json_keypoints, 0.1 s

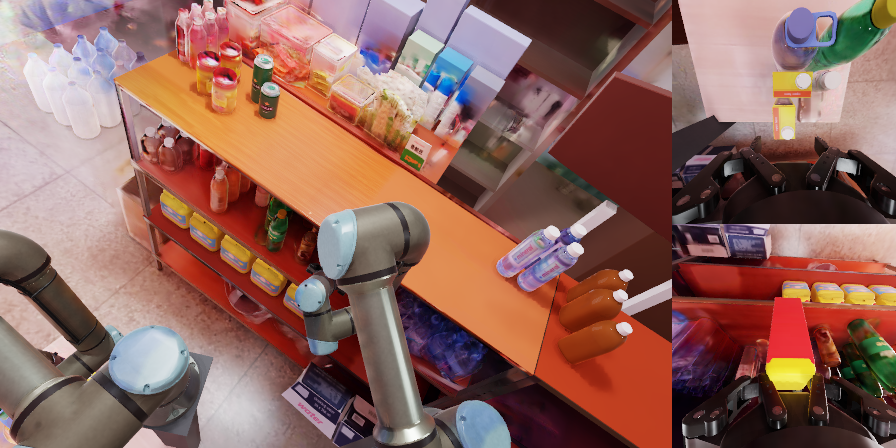R 466 -39 613, 66 -26 -70, 37 93 0, 53. L 69 654 283, 15 -8 -99, 46 89 0, 87. Camera -169 152 1730, 59 -12 -79, 15 -95 26
{"right": {"points": [386.9, -7.8, 697.9, 452.6, -73.0, 613.3, 479.7, -5.1, 613.6]}, "left": {"points": [51.7, 663.1, 401.6, 94.0, 701.2, 283.2, 44.4, 606.3, 283.4]}}

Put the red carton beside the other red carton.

{"right": {"points": [404.3, -22.5, 677.4, 476.4, -71.0, 593.0, 489.2, -40.8, 593.0]}, "left": {"points": [51.7, 663.1, 401.6, 94.1, 701.2, 283.1, 44.3, 606.0, 283.4]}}
